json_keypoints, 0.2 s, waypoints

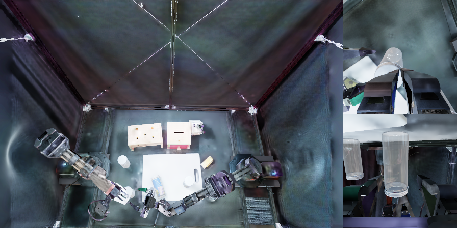R -155 200 86, 33 93 -16, -94 33 0, 62. L -142 254 142, -1 0 -100, 52 85 0, 0. Camera -229 18 1237, 45 -2 -89, 1 -100 2
{"right": {"points": [-194.1, 87.9, 105.5, -115.8, 185.8, 85.8, -193.6, 213.3, 86.1]}, "left": {"points": [-140.8, 253.7, 261.9, -136.6, 262.1, 141.8, -147.1, 245.1, 141.9]}}

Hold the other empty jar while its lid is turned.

{"right": {"points": [-190.1, 87.0, 99.6, -112.2, 185.2, 79.4, -190.3, 212.3, 79.4]}, "left": {"points": [-141.0, 253.6, 259.8, -135.6, 263.4, 139.9, -146.1, 246.4, 139.7]}}
